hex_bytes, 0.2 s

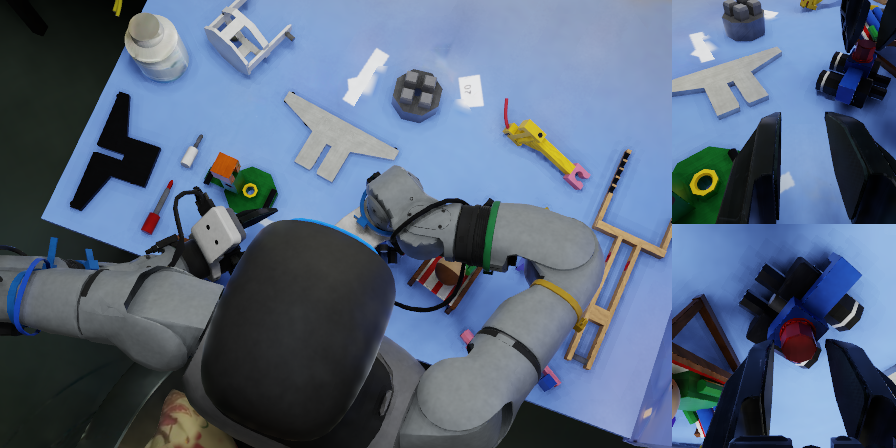R 64 948 206, 1 100 2, -60 -1 80, 29. L -77 928 208, 83 30 48, 50 0 -86, 24. Camera 1008, 0 98 22, 100 0 0

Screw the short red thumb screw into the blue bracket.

8017F78087F881A789A1F800800800800800800B3D
